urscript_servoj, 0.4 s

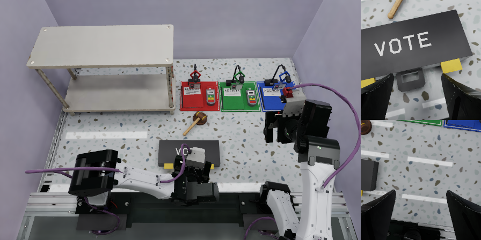R joints -10 43 60 -61 -13 -13, 198 -311 240, 73 10 -68, 13 -99 0, 75. L joints -91 100 57 -26 -59 -66, 126 -34 79, 86 -19 -48, -22 -97 -2, 74. Camera -176 -5 964, 49 2 -87, 0 -100 -2
servoj([-0.1686, 0.7537, 1.0535, -1.0592, -0.2317, -0.2218]) # right
rq_move(35) # right
servoj([-1.5842, 1.7445, 0.9914, -0.4600, -1.0384, -1.1438]) # left
rq_move(36) # left

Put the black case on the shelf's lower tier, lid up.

rq_move(32) # right
servoj([-1.6745, 1.9240, 1.1213, -0.9218, -1.2001, -1.6803]) # left
rq_move(35) # left
